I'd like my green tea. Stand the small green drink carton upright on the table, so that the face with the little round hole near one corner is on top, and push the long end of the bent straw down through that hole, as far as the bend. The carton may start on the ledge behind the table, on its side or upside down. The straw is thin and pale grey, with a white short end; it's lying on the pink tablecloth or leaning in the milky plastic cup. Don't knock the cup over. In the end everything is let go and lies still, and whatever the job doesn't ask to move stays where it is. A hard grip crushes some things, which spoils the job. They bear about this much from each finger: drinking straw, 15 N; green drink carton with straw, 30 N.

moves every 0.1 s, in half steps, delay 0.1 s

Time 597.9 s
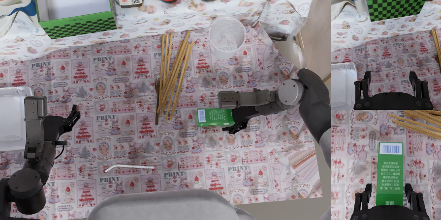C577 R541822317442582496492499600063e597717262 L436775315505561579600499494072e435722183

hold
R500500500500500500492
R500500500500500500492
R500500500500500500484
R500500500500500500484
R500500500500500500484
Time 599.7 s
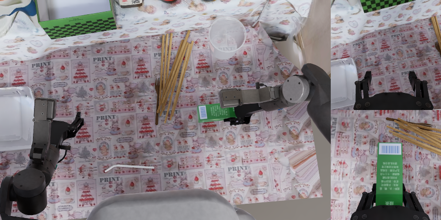C577 R541809318444583501486489598039e606711258 L438780312506567574599505487069e431721184

R492492499533480493490 L519528479486516510500
R492496497534480491490 L519526479486516510494
R490494499532480490490 L518530476484516510500
R490494501530480490490 L519528479486516510494
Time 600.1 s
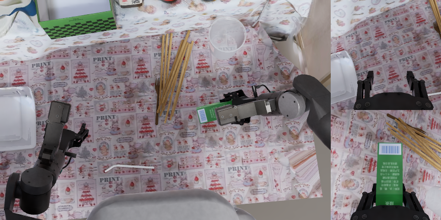C577 R540807320448584515472466590039e610707254 L441786306508575565596511476062e426721185

R494496501532482488490 L517528478486516510500
R496496501532482486490 L520530477487518508495
R494496499531482484490 L517528478486518510500
R493496503531482484490 L515530478486518510495
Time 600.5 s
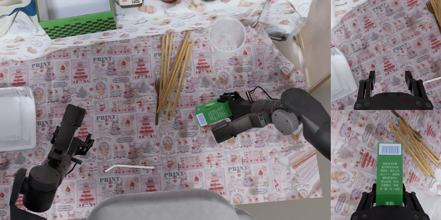C577 R539806321453584528456450575039e613706252 L445792301510582556592514464056e421721188

R492496501529482484490 L519528479487518508500
R494496501529482482490 L515528478487518508494
R492494501529482482490 L517528478487518506500
R492494501527484480490 L515528478487518506494
